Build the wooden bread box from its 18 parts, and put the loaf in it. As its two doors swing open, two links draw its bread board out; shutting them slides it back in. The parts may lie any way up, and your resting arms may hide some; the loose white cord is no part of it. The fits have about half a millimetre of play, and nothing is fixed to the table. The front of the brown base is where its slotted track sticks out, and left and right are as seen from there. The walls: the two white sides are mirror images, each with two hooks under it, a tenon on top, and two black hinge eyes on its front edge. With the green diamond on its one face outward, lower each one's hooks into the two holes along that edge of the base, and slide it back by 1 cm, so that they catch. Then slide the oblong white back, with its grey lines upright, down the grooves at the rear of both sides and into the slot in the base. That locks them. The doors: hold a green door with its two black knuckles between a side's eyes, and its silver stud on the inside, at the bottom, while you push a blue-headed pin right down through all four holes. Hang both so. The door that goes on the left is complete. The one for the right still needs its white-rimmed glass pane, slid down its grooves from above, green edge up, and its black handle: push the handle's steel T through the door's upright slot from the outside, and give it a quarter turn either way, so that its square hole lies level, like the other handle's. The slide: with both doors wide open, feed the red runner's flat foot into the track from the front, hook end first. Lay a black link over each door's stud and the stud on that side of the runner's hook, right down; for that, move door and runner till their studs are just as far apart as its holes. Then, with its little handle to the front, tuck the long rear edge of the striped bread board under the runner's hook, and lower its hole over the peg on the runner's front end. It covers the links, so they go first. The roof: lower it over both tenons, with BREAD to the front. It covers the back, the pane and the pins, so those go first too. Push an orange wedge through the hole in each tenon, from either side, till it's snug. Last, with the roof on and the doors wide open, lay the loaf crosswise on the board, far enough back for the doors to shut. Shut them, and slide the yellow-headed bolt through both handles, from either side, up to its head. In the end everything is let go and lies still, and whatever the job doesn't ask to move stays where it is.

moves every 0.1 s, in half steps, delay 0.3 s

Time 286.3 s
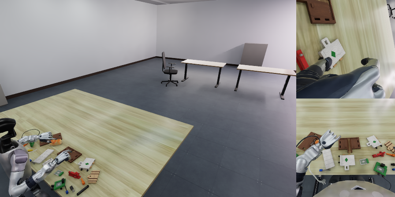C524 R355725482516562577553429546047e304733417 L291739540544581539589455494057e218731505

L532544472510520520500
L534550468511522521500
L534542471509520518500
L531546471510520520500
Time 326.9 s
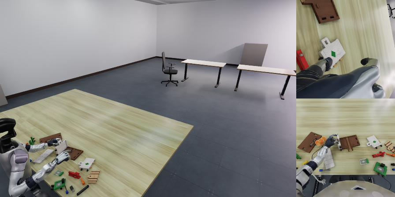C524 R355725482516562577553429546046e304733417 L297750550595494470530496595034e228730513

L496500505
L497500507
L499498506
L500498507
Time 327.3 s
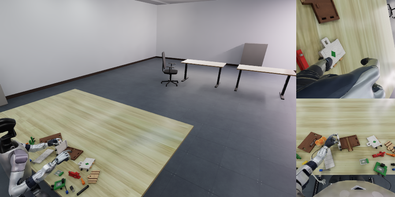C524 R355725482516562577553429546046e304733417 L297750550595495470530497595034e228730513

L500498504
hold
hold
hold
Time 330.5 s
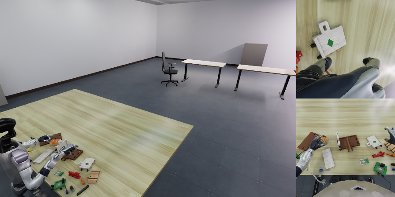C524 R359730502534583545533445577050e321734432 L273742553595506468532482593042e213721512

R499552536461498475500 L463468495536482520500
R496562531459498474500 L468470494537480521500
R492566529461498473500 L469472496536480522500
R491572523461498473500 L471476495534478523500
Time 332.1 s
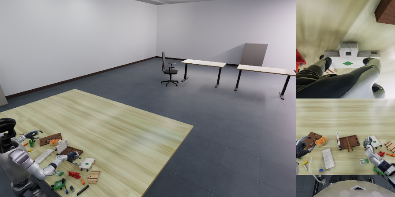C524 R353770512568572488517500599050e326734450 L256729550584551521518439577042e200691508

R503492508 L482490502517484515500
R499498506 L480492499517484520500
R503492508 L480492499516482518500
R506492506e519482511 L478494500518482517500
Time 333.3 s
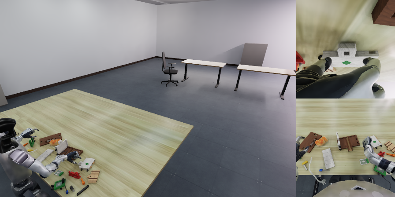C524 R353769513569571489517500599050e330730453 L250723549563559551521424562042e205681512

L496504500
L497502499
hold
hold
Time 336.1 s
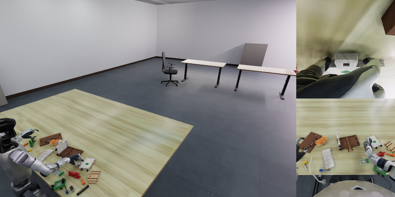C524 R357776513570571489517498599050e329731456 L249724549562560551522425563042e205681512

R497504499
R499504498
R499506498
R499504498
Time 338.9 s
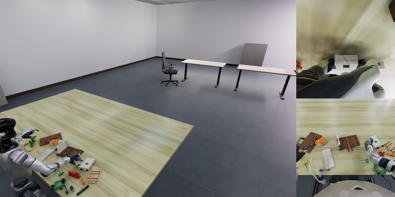C524 R358771512568572486518501598033e332728454 L249724549561560551522425563042e205681512

R478434528515500542490
R480434527515502542490
R481436526515502542490
R481438526515502542490
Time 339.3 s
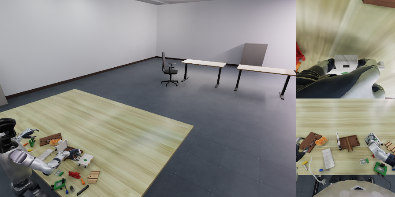C524 R354761515549587490519500598033e337723452 L249724549561560551522425563042e205681512

R481442526517502541490
R481444526517504541490
R484448527517504541490
R486452526517504541490
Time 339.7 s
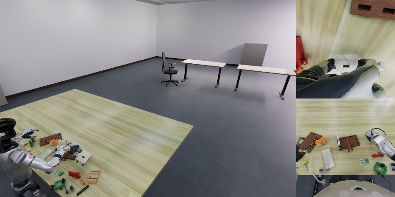C524 R350753519525597495522500598033e339719453 L249724549561560551522425563043e205681512

R487460525517504541490
R486464526517504541490
R486468526517504541490
R487470527517504541490
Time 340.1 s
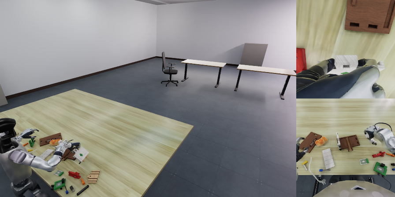C524 R347748521503600500524499597033e340718454 L249724549561560551522425563043e205681512

R487474527517504541490
R487478527517504541490
R486482526517504541490
R486486526519504540490
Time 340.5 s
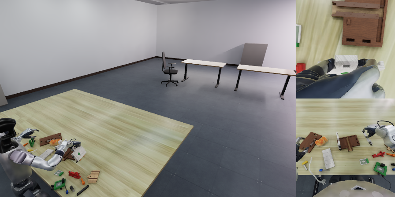C524 R344746525478597506527500596033e339718455 L249724549561560551522425563043e205681512

R487488525518504539490
R491492523515504535490
R493492519514502529490
R494492516513502525490
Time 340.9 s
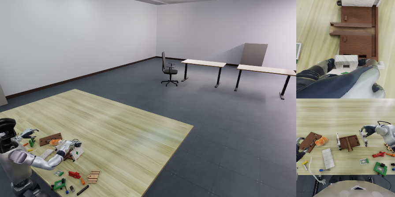C524 R340746529453587514529501596033e338720458 L249724549561560551522425563043e205681512

R494490516512502523490
R492492517512502523490
R489492516511502521490
R487490513510498515490
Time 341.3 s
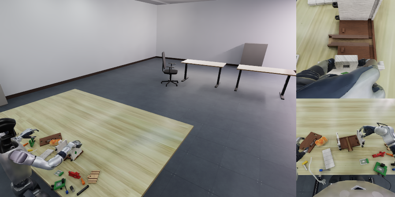C524 R339747531440578518531502595033e336721459 L249724549561560551522425563043e205681512

R488488510508496509490
R490488506507496503490
R493486507506498501490
R493486507506498501490
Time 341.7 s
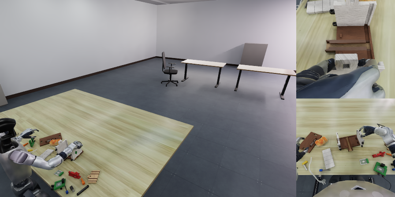C524 R338748532434572522533502594033e336722460 L249724549561560551522425563043e205681512

R493486507506498501490
R494488506506498501490
R496488505
R498492504
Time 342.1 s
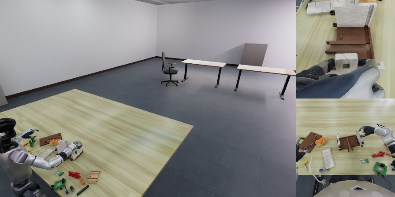C524 R338748532434572522533502594033e336722460 L249724549561560551522425563043e205681512

R498492504
R503498501
R507500500
R506500498
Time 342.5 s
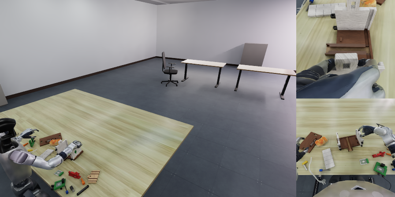C524 R336746533432570522531500595033e336722461 L249724549561560551522425563043e205681512

R506502498
R503502498
R503502498
hold
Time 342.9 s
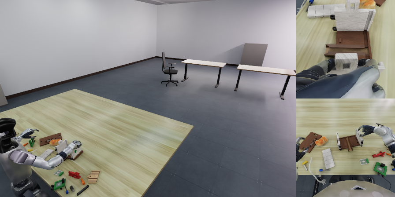C524 R337746533433570523531499595033e335722461 L249724549561560551522425563043e205681512

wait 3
R500502500504502510490
R502502499508506516490
R502502499512508523490
R498498501514508526490
R497496502510504520490
R497496502506502510490
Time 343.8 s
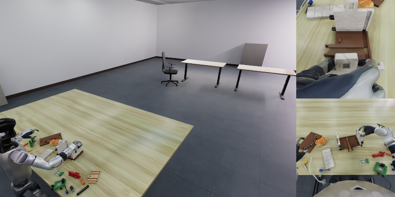C524 R338746533431567526534499594033e335723460 L249724549561560551522425563043e205681512

hold
hold
R496500500
R496500500
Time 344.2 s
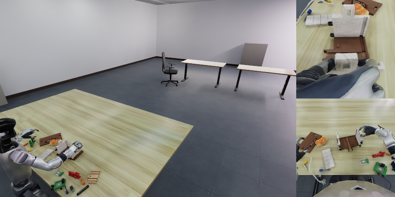C524 R338746533426560531537497593033e334724460 L249724549561560551522425563043e205681512

R496500500
hold
hold
hold
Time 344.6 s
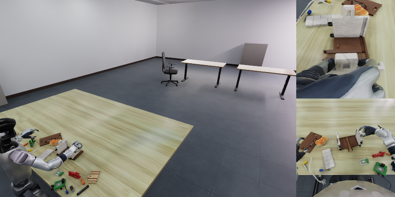C524 R338746533426559531537497593033e334724460 L249724549561560551522425563043e205681512

R497500502
R495498503
R497498502
hold
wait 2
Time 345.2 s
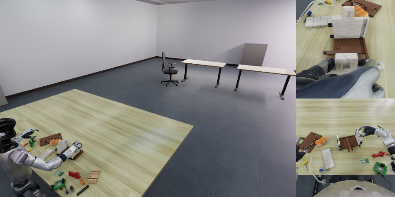C524 R337746533425558531537497593033e334724460 L249724549561560551522425563043e205681512

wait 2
R501504502
R504508502
R507510503
R508510505
R507512503
R505512504500498500490
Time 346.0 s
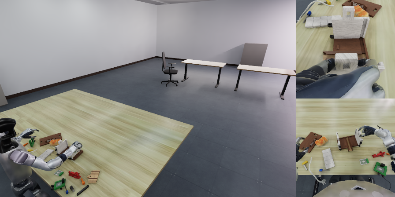C524 R337746533425558531537497593033e334724460 L249724549561560551522425563043e205681512

R503514501
R500514500
R500512500
R500506500
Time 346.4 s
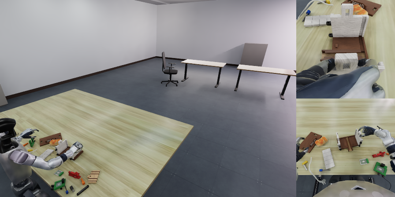C524 R338748534425558531536497593033e334724461 L249724549561560551522425563043e205681512

R499504498
hold
hold
R500506500
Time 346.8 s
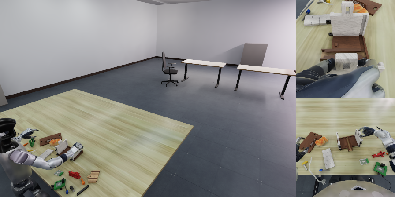C524 R338749534424557531536497593033e334724462 L249724549561560551522425563043e205681512

R500512500
R501514502
R502512503499502498490
R501512502
R500510500
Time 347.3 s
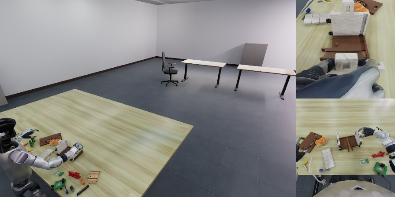C524 R338750534424558531536497593033e333724462 L249724549561560551522425563043e205681512

R500510500
R500510500
R501510497
R501510497
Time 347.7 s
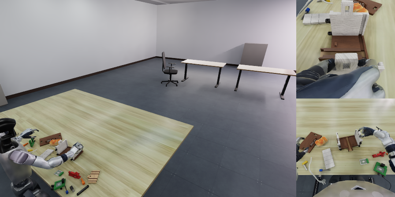C524 R338750534425558531536496593033e333724463 L249724549561560551522425563043e205681512

R501510497
R501510497
R501510497
R501510497
R501510497
R501510497
R501510497
R501504497497500499490
R500500500500500500490
R499500503
R502500506
R503502508
R503500508
R503500508
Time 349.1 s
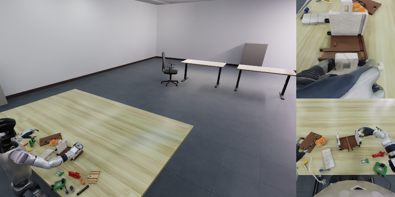C524 R338750535425558532536496593033e333723464 L249724549561560551522425563043e205681512

R504500507
R503500505
hold
hold
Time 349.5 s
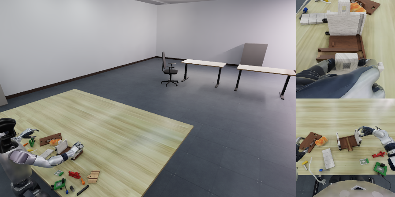C524 R338750536425558532536496593033e333723465 L249724549561560551522425563043e205681512

hold
R501500502499500498516
R500500500499500498516
R500500500500500500514
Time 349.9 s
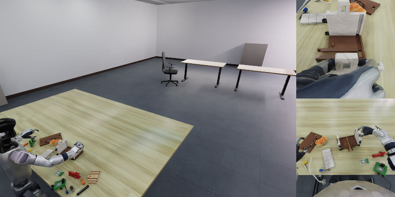C524 R339750537425558532536496593033e333722466 L249724549561560551522425563043e205681512

hold
hold
hold
hold
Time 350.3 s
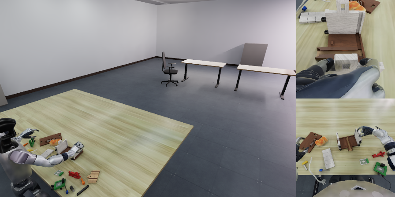C524 R339751537426559532537496593041e333722466 L249724549561560551522425563043e205681512

hold
hold
hold
hold
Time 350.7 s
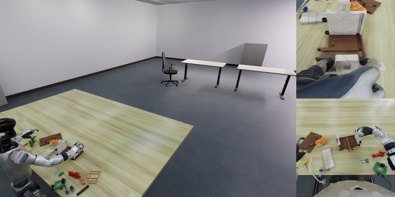C524 R338751537425559531536496593041e333722466 L249724549561560551522425563043e205681512

hold
R517490494 L513502482505510511516
R530478488 L527504464510518522516
R540470481 L540504451514526529510
R539468480502500499500 L545500448516528528500
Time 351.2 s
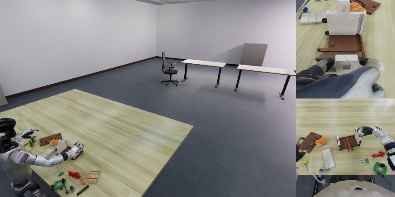C524 R339750537425558531536496593041e333722466 L249725549561561551522425563046e205681512

R530468462504510488500 L549500450517530530500
R521470444509518477500 L550502452517530530500
R508462435517522470500 L552504455519530530500
R502450444522522467500 L551510453518530531500
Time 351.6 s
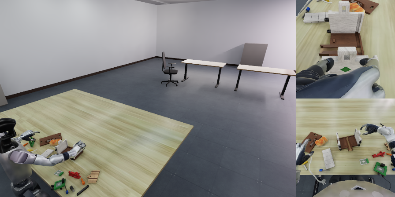C524 R346746533426559532537496593042e336720464 L255727541557568546542428556058e203684510

R507450441521524465500 L551518453516530532500
R510454437520526464500 L550524456514530534500
R513456435520528464500 L553528461514530534500
R515456434520528461500 L556536464514528534500
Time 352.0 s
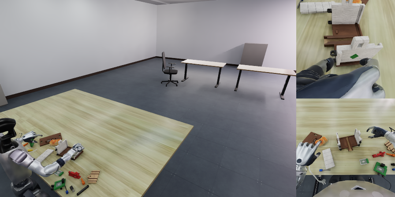C524 R348743521440567545547484587042e336724445 L263728535552574544562433540058e199692507

R518454432520528461500 L558542468514528534500
R520454430519528459500 L560546471515530535500
R520454430517528460500 L560552478514530536500
R520456430517528460500 L562556482514528536500
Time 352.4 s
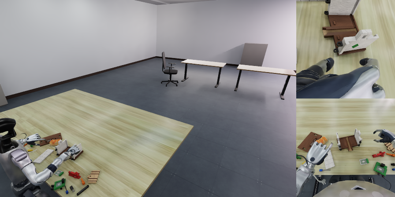C524 R349737507464571560556465575042e331723427 L275734529544580542580444522058e201704508

R516466454512520471500 L539542487509518525500
R514470455512518471500 L538542490511518524500
R514472448512520471500 L544546495511520524500
R513480449508518476500 L546536497510518520500
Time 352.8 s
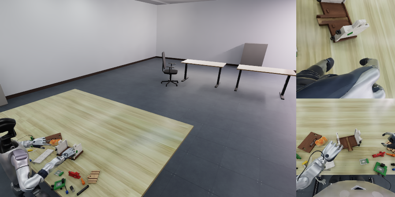C524 R351733497484571569558450564042e325722417 L284741526537583541590457506058e207714511

R511474450509518473500 L542546499510518522500
R510476446509518470500 L549548499510518522500
R510480449509518473500 L550542501510518520500
R505486471503510482500 L547548503511518521500
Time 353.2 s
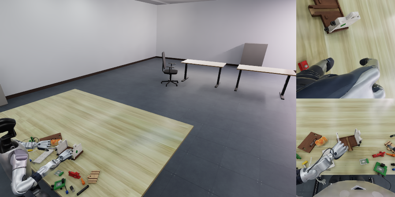C524 R353728488502566575557437553042e317721411 L292749525529586542595471494058e215720515

R501492487498504489500 L546548506511518521500
R500500493497502495500 L548546505510518520500
R502504492 L529528505509510513500
R502506492 L525522505506508510500
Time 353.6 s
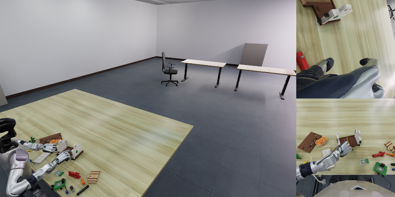C524 R354725483514561578554430546042e312720408 L300756525524587543597481483058e223723518

R502508492496502498500 L527514504507508507500
R501504494 L531514504507510507500
R502502496 L527512504506508506500
R501502497 L524508504505508504500
